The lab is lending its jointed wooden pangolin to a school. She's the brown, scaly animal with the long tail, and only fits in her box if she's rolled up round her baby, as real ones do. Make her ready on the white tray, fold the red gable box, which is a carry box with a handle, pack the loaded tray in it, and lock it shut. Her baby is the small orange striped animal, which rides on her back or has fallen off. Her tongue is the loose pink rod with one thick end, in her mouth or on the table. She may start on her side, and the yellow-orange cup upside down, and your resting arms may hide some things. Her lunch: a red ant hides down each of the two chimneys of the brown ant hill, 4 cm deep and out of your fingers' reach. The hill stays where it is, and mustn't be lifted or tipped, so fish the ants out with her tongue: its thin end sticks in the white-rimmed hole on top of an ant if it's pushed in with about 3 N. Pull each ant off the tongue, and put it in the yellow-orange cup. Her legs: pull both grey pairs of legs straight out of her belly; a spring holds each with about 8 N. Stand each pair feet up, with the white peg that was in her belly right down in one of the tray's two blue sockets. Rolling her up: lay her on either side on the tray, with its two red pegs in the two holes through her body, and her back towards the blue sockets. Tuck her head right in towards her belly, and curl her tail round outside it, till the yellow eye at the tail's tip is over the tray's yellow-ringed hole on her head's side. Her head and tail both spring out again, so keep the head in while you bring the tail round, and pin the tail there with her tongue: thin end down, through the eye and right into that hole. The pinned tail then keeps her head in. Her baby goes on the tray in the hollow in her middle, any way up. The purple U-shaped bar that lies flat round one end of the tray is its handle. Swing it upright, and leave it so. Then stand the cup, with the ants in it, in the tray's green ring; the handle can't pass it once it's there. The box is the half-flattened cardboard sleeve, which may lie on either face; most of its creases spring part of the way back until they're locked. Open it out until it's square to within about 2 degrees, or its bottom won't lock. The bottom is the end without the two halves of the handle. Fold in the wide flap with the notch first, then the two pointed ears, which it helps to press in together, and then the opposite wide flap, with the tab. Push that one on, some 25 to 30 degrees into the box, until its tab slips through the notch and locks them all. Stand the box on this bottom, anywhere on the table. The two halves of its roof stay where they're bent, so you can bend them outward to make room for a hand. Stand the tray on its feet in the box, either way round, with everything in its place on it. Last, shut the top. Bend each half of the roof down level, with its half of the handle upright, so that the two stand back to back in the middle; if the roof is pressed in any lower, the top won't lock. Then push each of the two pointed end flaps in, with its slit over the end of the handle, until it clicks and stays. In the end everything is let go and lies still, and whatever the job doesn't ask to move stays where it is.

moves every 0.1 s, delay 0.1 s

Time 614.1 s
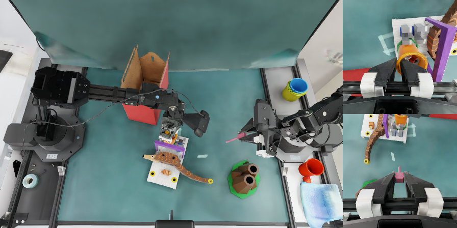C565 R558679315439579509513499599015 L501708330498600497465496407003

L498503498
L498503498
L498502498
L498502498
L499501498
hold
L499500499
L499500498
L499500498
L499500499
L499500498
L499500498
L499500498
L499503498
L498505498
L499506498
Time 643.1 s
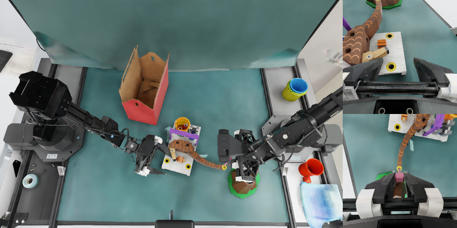C565 R549690298468595504508498600015 L498722299582548470464503407063

R506503498 L499509505500498503500
R504501498 L499509505500498503500
R502499498 L499509505500498503500
R500499497 L499509505500498503500
R500498497 L499509505500498503500
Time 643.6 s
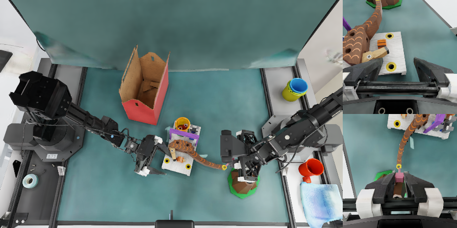C565 R551691298468595504507498600015 L498722299582548470464503407063

R500498498 L499509505500498503500
R500498499 L499509505500498503500
R500498499 L499509505500498503500
L499509505500498503500
L499509505500498503500
L499509505500499503500
L499509505500499503500
L499509504500498503500
L499509505500498503500
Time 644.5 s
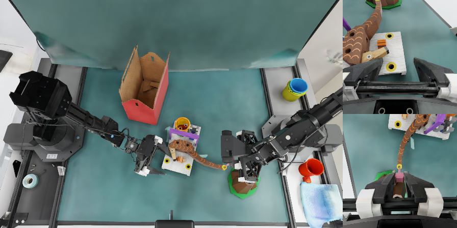C565 R551691297467594504507498600015 L498722299582548470464503407063

L499509505500498503500
L499509505500498503500
L499509505500498503500
R499503500 L499509505500498503500
R499507499 L499509505500498503500
R499511500 L499509505500498503500
R499512500 L499509505500498503500
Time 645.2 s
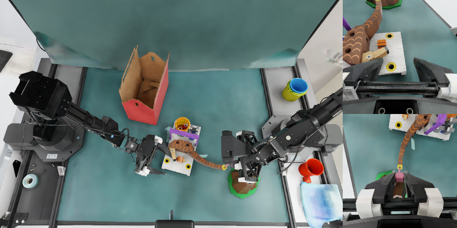C565 R551691297466594503507499600015 L498722299582548470464502407063

R500512500 L499509505500498503500
R500513501 L499509505500498503500
R501513501 L499509505500498503500
R501512501 L499509505500498503500
R500512501 L499509505500498503500
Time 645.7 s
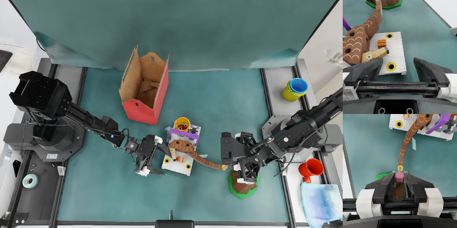C565 R550695297466594503507499600015 L498722299582548470464502407063

R501512501 L499509505500498503500
R501512501 L499509505500498503500
R500512501 L499509505500498503500
R500512501 L499509505500498503500
R501513501 L499509505500498503500
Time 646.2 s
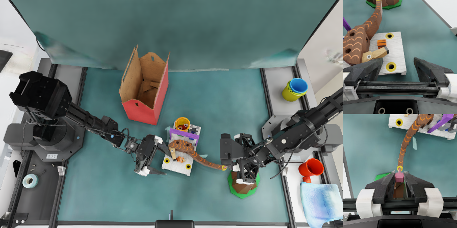C565 R551698297466594503506499600015 L498722299582548470464502407063

R501510501 L499509505500498503500
R500507501 L499509505500498503500
R501506501 L499509505500498503500
R500505501 L499509505500498503500
R500505501 L499509505500498503500
R500505501 L499509505500498503500
R500505501 L499509505500498503500
R500505501 L499509505500498503500
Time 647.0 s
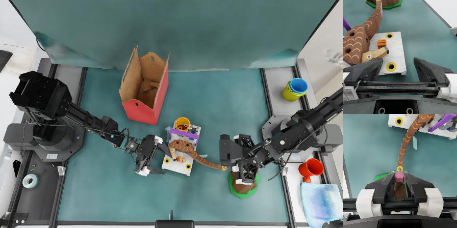C565 R551699297466594503506499600015 L498722299582548470464502407063

R500503501 L499509505500498503500
R500503501 L499509505500498503500
R501503501 L499509505500498503500
R501503501 L499509505500498503500
R501503501 L499509505500498503500
R500502501 L499509505500498503500
R500502501 L499509505500498503500
R500502501 L499509505500498503500
R500502501 L499509505500498503500
R500502501 L499509505500498503500
R500502501 L499509505500498503500
R496502494 L499509505500498503500
R492502486500501499490 L499509505500498503500
R487499479499500499490 L499509505500498503500
R485496475 L499509505500498503500
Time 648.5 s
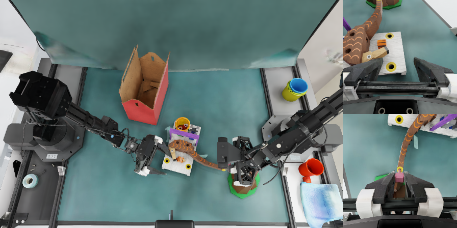C565 R550702295468595504507498600015 L498722299582548470464502407063

R482495476 L499509505
R480495478498500500490 L499509505500498503500
R478494480 L499509505500498503500
R477494481 L499509505500498503500
R476494483 L499509505500498503500
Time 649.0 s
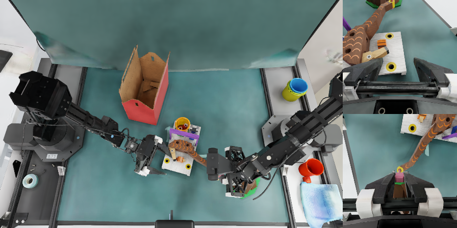C565 R543702287470595504507498600015 L498722299582548470464502407063

R476494484 L499509505500498503500
R474493487 L499509505500498503500
R474494489 L499509505500498503500
R472493493 L499509505500498503500
R471492495 L499509505500498503500
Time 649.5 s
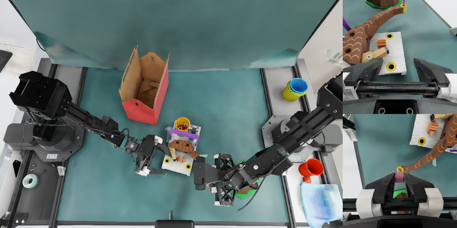C565 R534702282470595504506498600015 L498722299582548470464502407063

R470492497 L499509505500498503500
R471492499 L499509505500498503500
R471492500 L499509505500498503500
R471492502 L499509505500498503500
R471491504 L499509505500498503500
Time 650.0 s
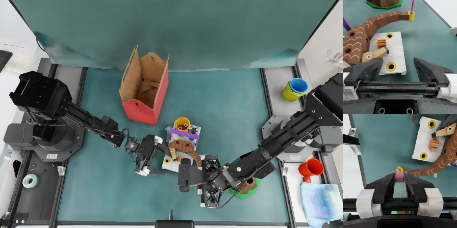C565 R523702281471596504506498600015 L498722299582548470464502407063

R471491507 L499509505500498503500
R472490508500501502490 L499509505500498503500
R473490511 L499509505500498503500
R474490512 L499509505500498503500
R476489512500501502490 L499509505500498503500
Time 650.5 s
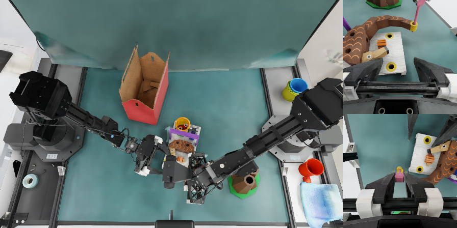C565 R513702284471596505506497600015 L498722299582548470464502407063

R482490509 L499509505500498503500
R485490507 L499509505
R486490506500500502490 L499508505
R486489507 L499509505500498503500
R490489506 L499509505500498503500
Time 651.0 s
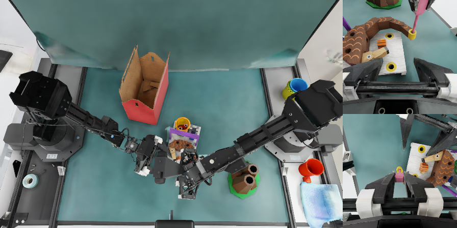C565 R508702287472596507506495600015 L498722299582548470464502407063

R491489506 L499508505
R490489506500500503490 L499509505500498503500
R488489507 L499509505500498503500
R488489507 L499509505500498503500
R491489506 L499509505500498503500
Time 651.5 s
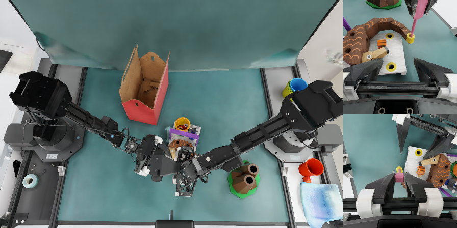C565 R506702289472596507506494600015 L498722299582548470464502407063

R492488504 L499509505500498503500
R494489502 L499509505500498503500
R494489501 L499509505500498503500
R494489501 L499509505500498503500
R494489501 L499509505500498503500
R494489502 L499509505500498503500
R494489502 L499509505500498503500
R495490502 L499509505500498503500
